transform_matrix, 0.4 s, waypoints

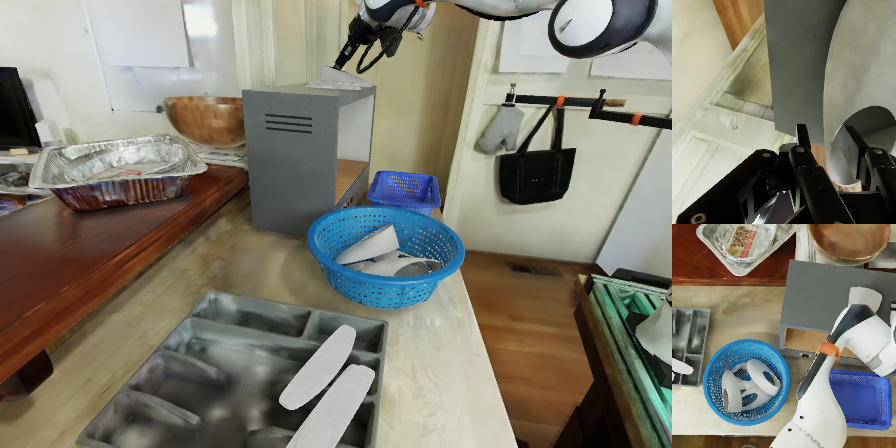R 835 -386 387, 64 -24 -73, -8 92 -37, 27. Camera 403 608 401, 35 -83 -44, -92 -40 4
matrix: -0.762 -0.083 0.642 0.835 -0.300 0.924 -0.236 -0.386 -0.574 -0.373 -0.729 0.387; gripper: 0.027

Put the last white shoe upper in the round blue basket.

matrix: -0.767 -0.076 0.637 0.833 -0.295 0.923 -0.246 -0.387 -0.569 -0.377 -0.731 0.387
